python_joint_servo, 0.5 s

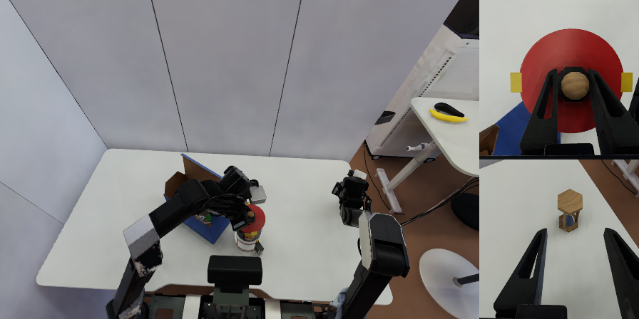R joints -9 110 -52 -28 -14 10, 457 -443 77, 78 -38 -50, -44 -90 0, 50. L joints -53 121 -137 69 -11 18, 248 -41 206, 16 -58 -80, -96 -27 0, 28. Camera -45 -3 853, 62 1 -78, 5 -100 3
right.servo_j([-0.149, 1.924, -0.911, -0.482, -0.243, 0.183])
right.gripper.move(0.050)
left.servo_j([-0.928, 2.106, -2.383, 1.208, -0.195, 0.308])
left.gripper.move(0.028)

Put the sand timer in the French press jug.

right.servo_j([-0.161, 2.045, -1.012, -0.504, -0.231, 0.176])
left.gripper.move(0.017)
